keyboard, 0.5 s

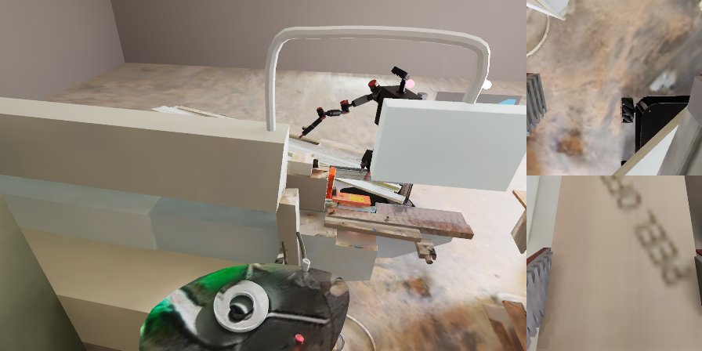R 361 1319 2698, -53 77 35, 55 0 84, 58. L 678 1182 1815, -29 96 -4, -15 -1 99, 70. Camera 1412, 0 55 84, 100 0 0

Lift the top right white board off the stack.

R> d21 r12 s17 l1 x40
